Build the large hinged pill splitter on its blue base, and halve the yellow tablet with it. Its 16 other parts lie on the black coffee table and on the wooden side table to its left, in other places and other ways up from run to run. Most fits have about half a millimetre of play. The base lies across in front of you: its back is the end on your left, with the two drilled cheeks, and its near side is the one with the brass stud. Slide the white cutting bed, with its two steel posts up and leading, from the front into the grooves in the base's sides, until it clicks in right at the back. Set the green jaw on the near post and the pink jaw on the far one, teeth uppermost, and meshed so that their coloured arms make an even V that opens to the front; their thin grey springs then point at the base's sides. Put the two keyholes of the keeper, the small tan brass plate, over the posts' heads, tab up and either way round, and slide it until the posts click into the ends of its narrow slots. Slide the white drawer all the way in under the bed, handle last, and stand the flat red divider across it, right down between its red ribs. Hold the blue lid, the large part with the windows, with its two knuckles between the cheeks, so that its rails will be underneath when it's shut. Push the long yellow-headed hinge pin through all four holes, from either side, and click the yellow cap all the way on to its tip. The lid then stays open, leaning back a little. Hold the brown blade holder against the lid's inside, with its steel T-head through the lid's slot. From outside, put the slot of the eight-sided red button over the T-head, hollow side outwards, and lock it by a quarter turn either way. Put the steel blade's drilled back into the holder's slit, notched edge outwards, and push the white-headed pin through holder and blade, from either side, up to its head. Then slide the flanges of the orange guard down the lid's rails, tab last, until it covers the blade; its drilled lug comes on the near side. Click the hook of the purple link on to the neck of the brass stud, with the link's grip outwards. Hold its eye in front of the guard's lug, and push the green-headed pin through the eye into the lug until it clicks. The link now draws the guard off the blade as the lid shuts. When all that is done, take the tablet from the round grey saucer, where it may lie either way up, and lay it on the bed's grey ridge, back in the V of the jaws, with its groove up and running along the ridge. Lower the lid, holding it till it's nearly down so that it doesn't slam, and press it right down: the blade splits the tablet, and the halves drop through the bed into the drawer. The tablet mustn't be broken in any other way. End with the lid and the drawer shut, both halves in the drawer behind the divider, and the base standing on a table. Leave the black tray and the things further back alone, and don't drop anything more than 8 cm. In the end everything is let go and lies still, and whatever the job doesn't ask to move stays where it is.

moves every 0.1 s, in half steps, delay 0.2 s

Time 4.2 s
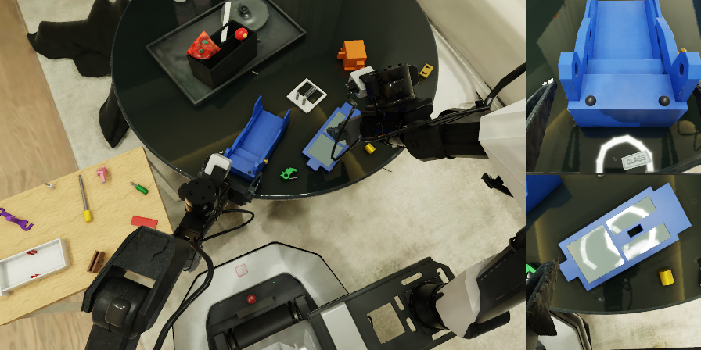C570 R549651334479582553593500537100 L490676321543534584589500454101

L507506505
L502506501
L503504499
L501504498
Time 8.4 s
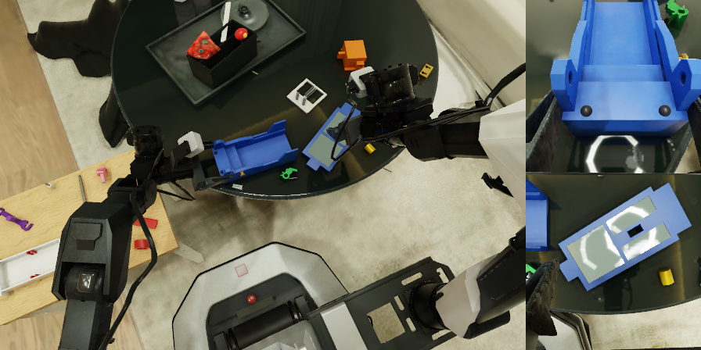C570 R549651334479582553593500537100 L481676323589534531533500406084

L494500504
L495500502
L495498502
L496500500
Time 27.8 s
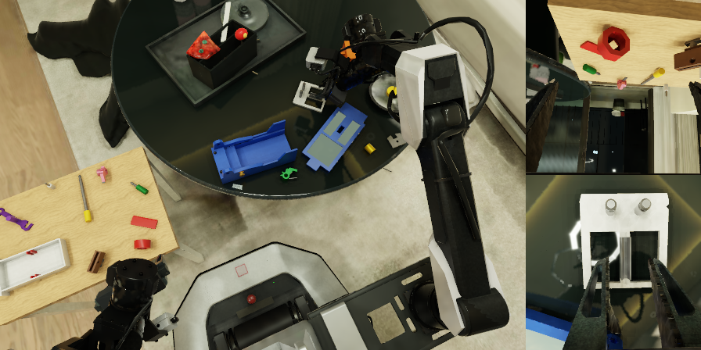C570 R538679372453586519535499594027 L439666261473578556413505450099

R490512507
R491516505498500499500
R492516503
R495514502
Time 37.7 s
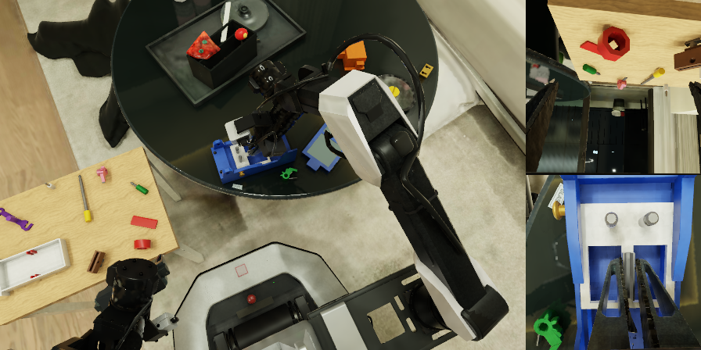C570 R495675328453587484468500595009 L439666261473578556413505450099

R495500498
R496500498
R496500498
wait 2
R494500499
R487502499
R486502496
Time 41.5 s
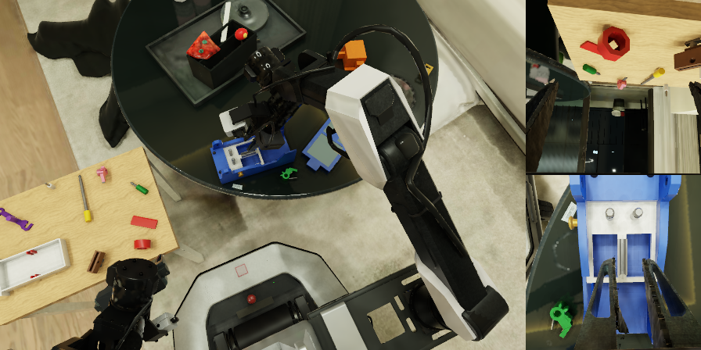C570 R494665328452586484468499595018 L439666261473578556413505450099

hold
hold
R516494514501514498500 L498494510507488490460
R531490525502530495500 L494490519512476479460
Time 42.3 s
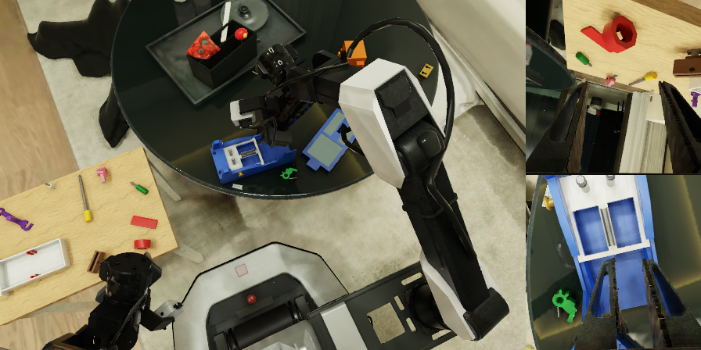C570 R502664333455589498495500600018 L438664265474577558429525435045

R594462515505568502500 L479490548523448453500
R594462509507568505500 L479494548523450453500
R597464499508568508500 L474496548523448453500
R597466493509566509500 L473498547524448451500
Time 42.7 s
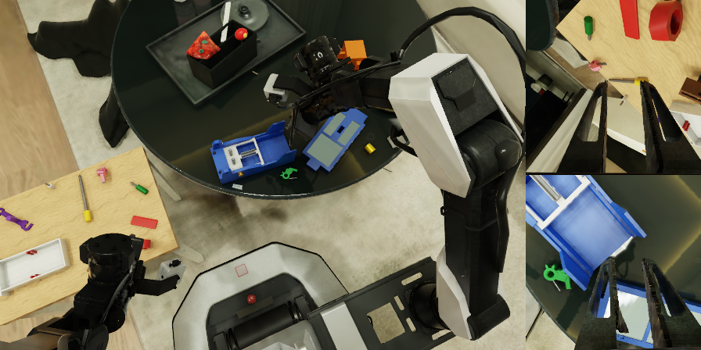C570 R522657339462589525550497587018 L434660276478574563478560423025

R599468483510566511500 L471502546522450451500
R600468477511566514500 L469506545522452451500
R579474474510552513500 L466508546522452451500
R559480476509538510500 L464512546520450450500
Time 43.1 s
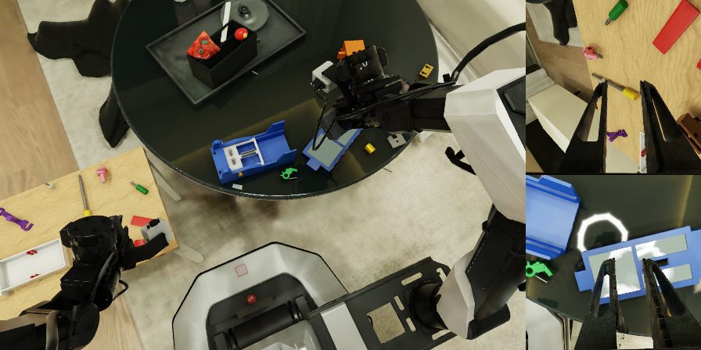C570 R539653338472585545582497557018 L430660284480571568524570433025

R530490487504518506500 L461518544520452450500
R510496493 L461520544520454450500
R501498498 L456528540519452447500
L456530540521454448500
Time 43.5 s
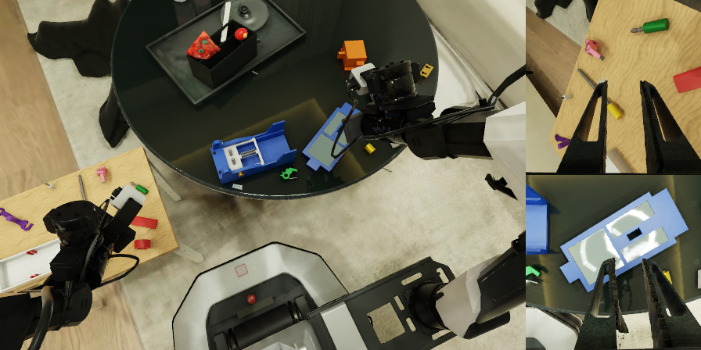C570 R549649335479581554593499537018 L424661292482567572570560461025

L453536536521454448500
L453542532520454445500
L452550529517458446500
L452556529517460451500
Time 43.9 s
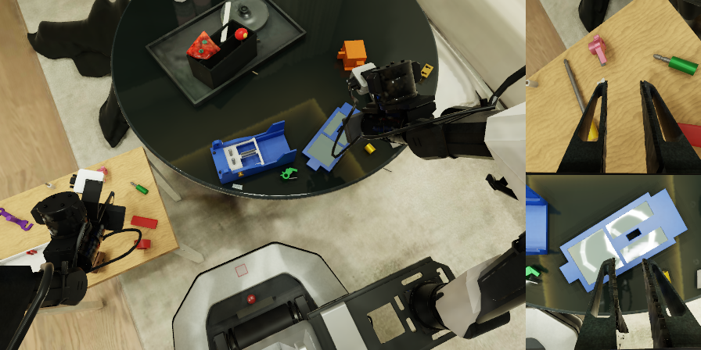C570 R549649335479581554593499537018 L416666300482562576596529498025

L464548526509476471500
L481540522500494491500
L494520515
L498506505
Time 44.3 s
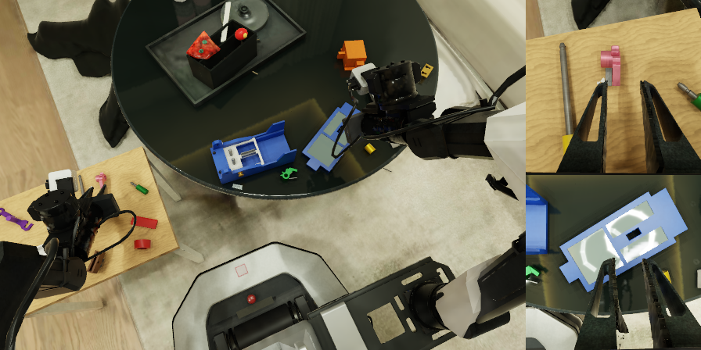C570 R549649335479581554593499537018 L408675306482560578598501522025

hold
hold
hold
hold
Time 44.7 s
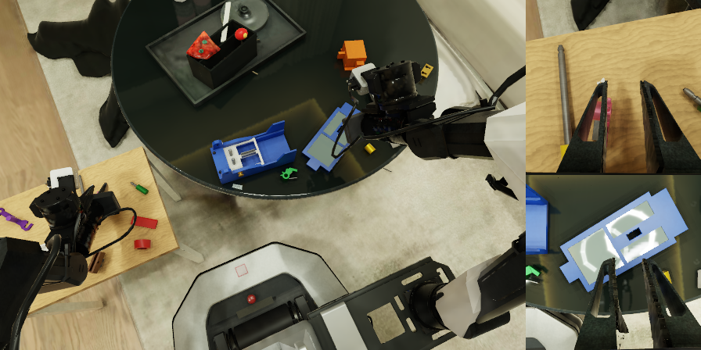C570 R549649335479581554593499537018 L408676307482560578598501522025

L499482469502504501500
L497460437504508502500
L491468431502506501500
L491486446503504499500
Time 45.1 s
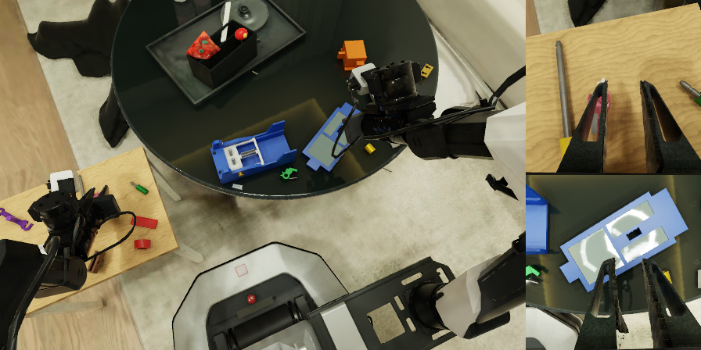C570 R549649335479581554593499537018 L408675303485560578598500519025

L496502459500504500500
L498510464
L499506473498502499500
L497504481
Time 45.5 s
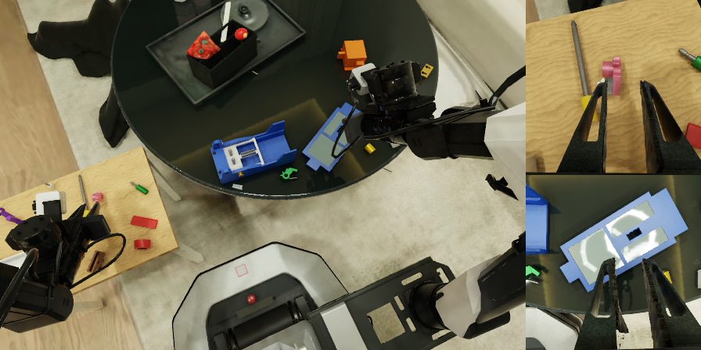C570 R549649335479581554593499537018 L407672294487559580599500516025

L495508491
L498512499502502501500
L497514501
L497522497
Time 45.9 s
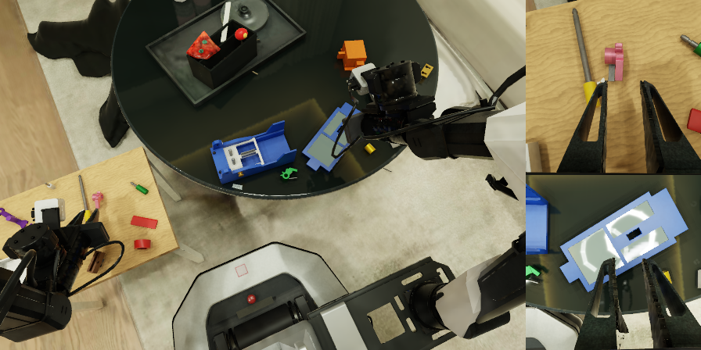C570 R549649335479581554593500537018 L407673291488559580599500514025

L496522498
L498514499
L498508499
hold
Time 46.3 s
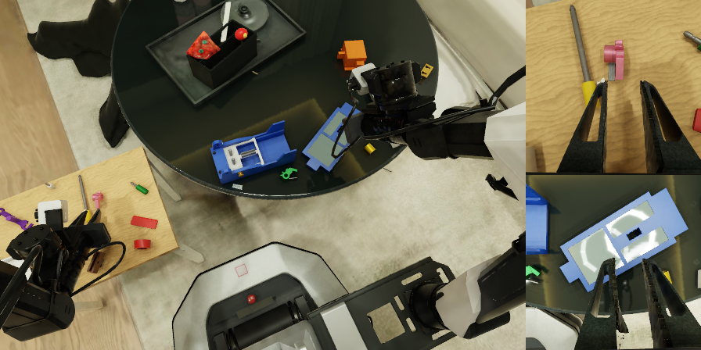C570 R549649335479581554593500537018 L407676291489559580599500514025

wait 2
L496512509498502499500
L496520518496504498500
L496524520
L497516512
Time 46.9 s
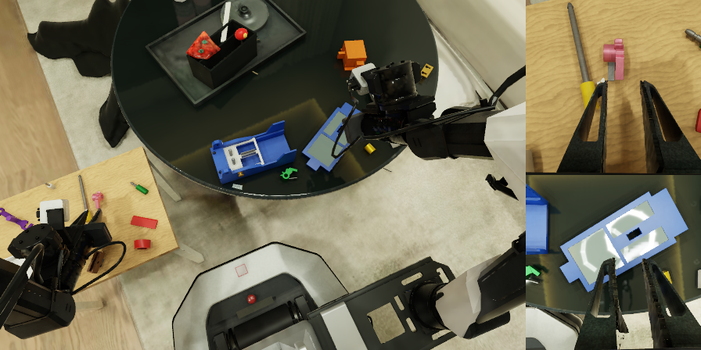C570 R549649335479581554593500537018 L407677292490559580599500513025

L498512510497502501500
L498512510
L497510512
L498514510498502499500
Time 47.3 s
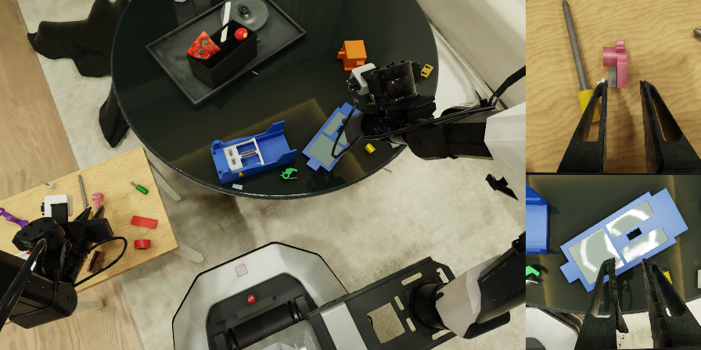C570 R549649335479581554593500537018 L406680295491560579599500511025

L498514510
L496512509
L498508505
L499504502
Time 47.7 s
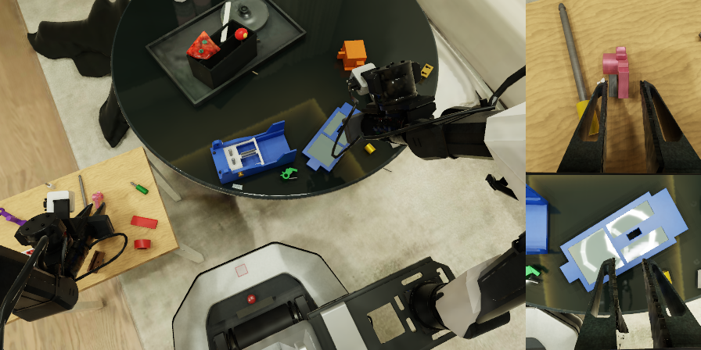C570 R549649335479581554593500537018 L406682297492561579599500510025

hold
hold
L500502500498502499475
L500502500500502500475
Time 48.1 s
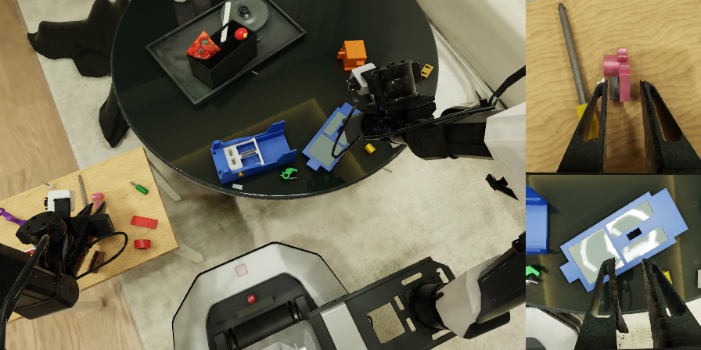C570 R549649335479581554593500537018 L406683298492561579599500510025

L497500501500500500488
L500500500500500500493
L500500500500500500493
L500500500500500500493
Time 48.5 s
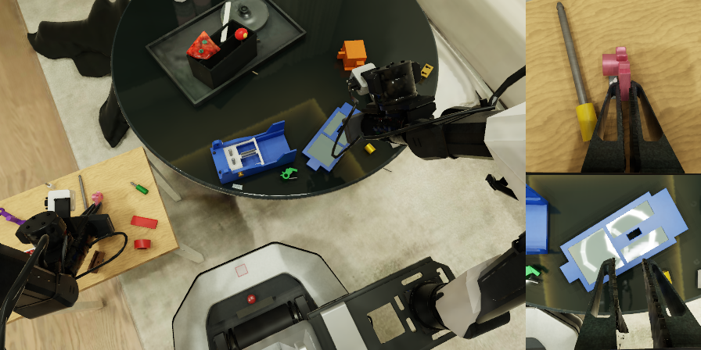C570 R549649335479581554593500537018 L406683298493561579600500510007

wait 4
R473504508494490504531 L501488498
R448508514487480510531 L501476498
R412508525477468518518 L525462509501504498493
R386510524470458524500 L548448521506506496493
R377506522467454529500 L584446537512510497493
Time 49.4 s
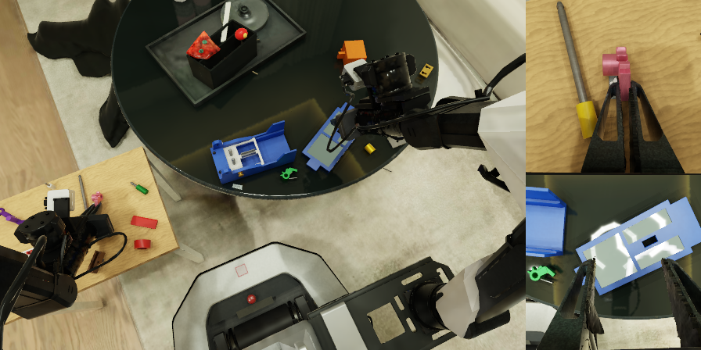C570 R542649336469583546589508545048 L406681297493562578600499510007

R378506514465456530500 L607450545515514496493
R385502504464458532500 L626458547514516493493
R387500494464458537500 L626458547514516493494
R398496483464462537500 L628462546512518492494
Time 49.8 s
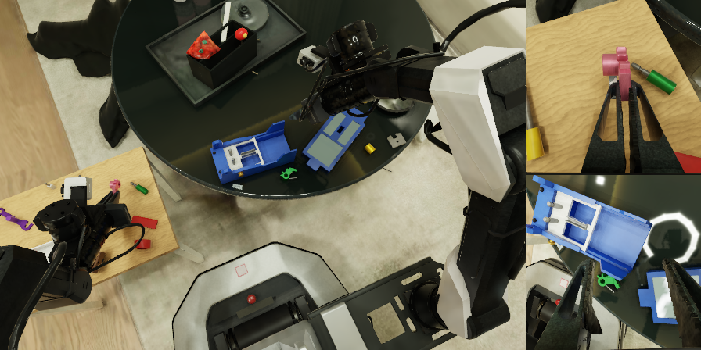C570 R518648338440579512565540565049 L422673303500558582600495503007

R407494478464466537500 L628464546512516492494
R435508484477480523500 L628464546514516493493
R459524493490492507500 L630464547514516493493
R483520495 L627468545512516492494
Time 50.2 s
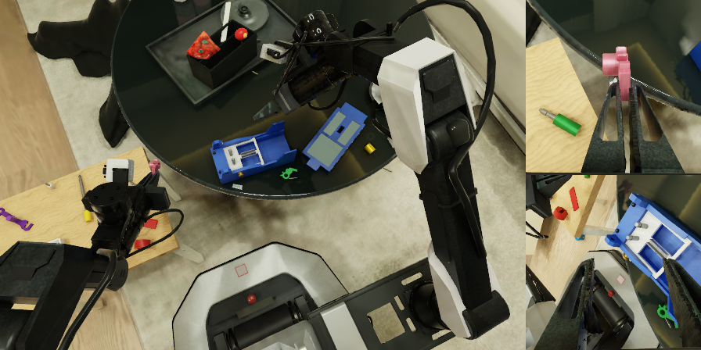C570 R499645334423559477533569565049 L446666313511550586599490493007

R492504499 L629468544512516492493
R498496499 L627466543513516490493
R498496499 L629464544513516490494
L603472535511512494493
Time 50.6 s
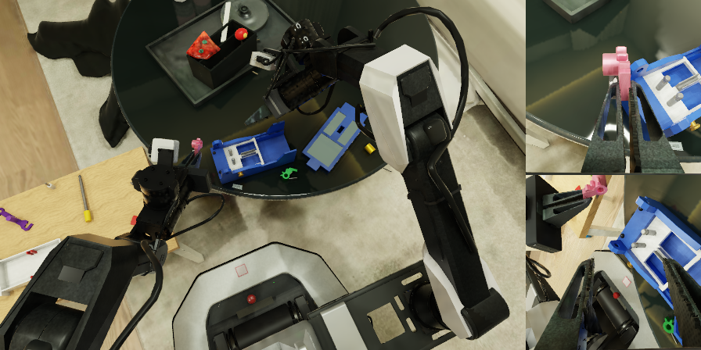C570 R496648333423557473531571563049 L470659322523541588597486482007

L580478527509508495493
L542490514
L513498506
hold
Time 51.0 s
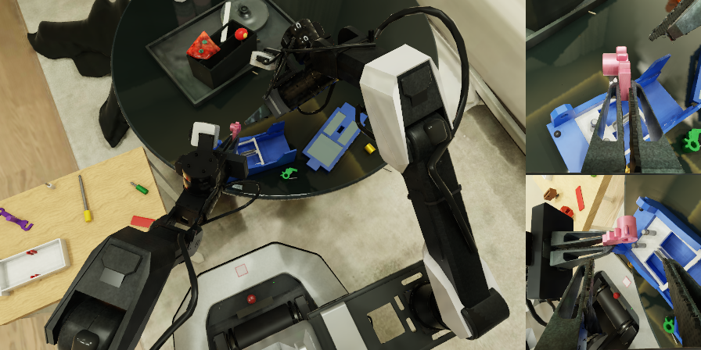C570 R496648333423557473531571563049 L489654328531534589595483473007

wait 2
R491508496
R485514495
R482516492
R489512495
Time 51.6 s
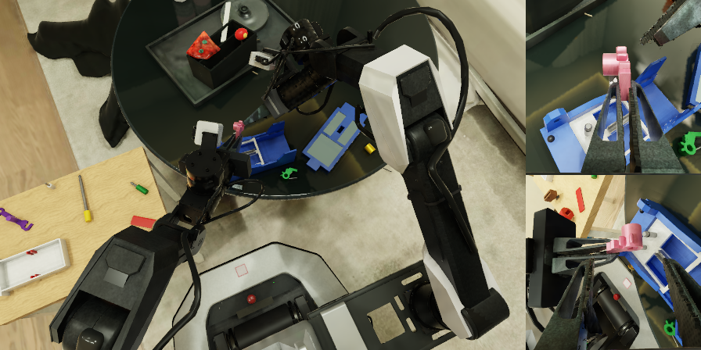C570 R494648333422557474531571563049 L490654328531534589595483473007

R493510495
R493510497
R489512495498498499500
R487512494
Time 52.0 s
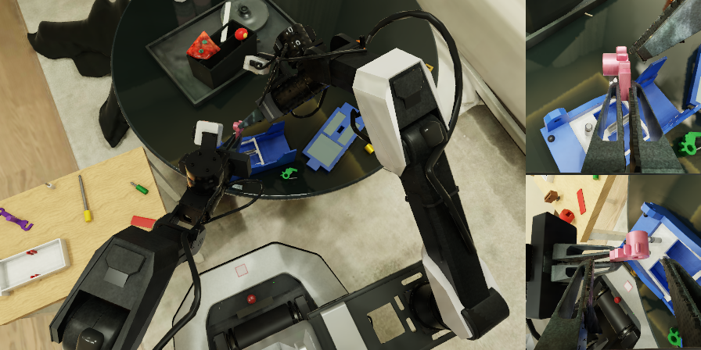C570 R492650332422557473530571563049 L489654328531534589595483473007

R488512497
R495512498
R498508499
R500506500
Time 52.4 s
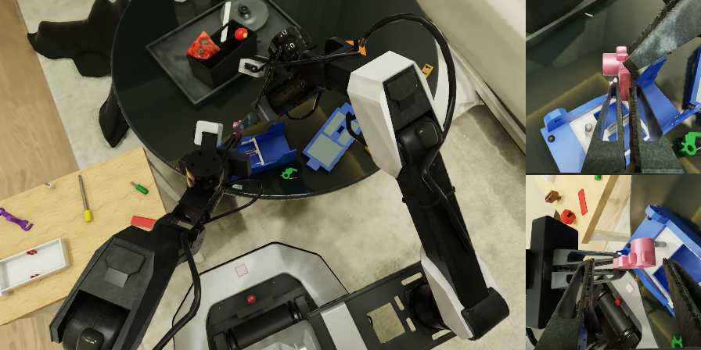C570 R490651331422556472529572563049 L489654328531534589595483473007

R500504500
R502504501
R502504501
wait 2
R500500500500500500469
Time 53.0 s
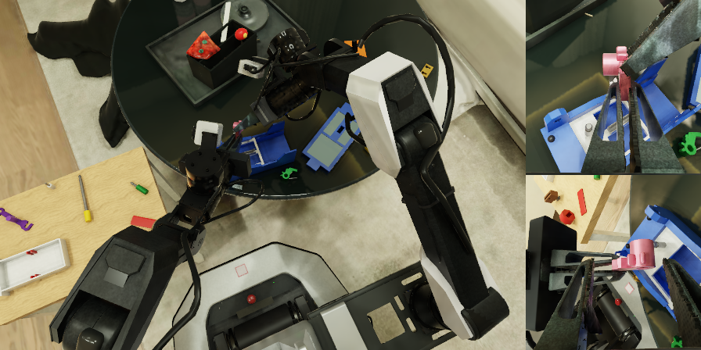C570 R490651331422556472530572563049 L489654328531534589595483473007

R500500500500500500469
R500500500500500500482
R498498499499498502488
R498498499500498500488
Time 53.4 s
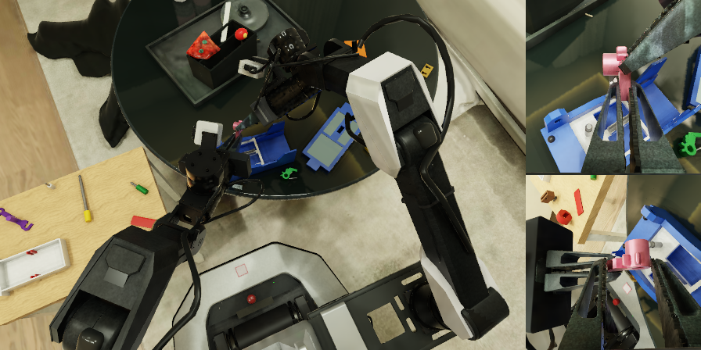C570 R490652331423557473531571564031 L489654328531534589595483473007

R500498500500500500488
hold
hold
hold
